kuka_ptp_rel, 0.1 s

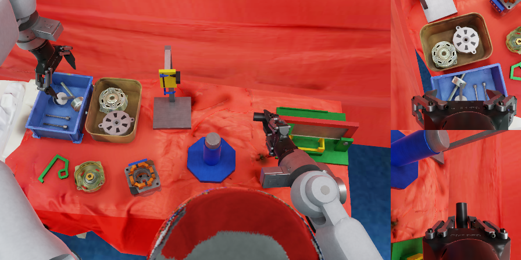R joints -66 61 2 116 -60 -19 -35, 534 -92 132, 85 32 -42, 44 0 90, 24. L joints 144 47 -66 -47 -41 -22 70, 575 445 126, -4 -17 -98, -97 22 0, 101. Camera -33 21 1107, 46 5 -89, 12 -99 0

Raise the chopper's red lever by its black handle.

R: PTP_REL {A1 -0.76, A2 -0.64, A3 2.44, A4 0.87, A5 3.85, A6 1.55, A7 0.61}
R: GRIP(20.8)
L: GRIP(101.4)
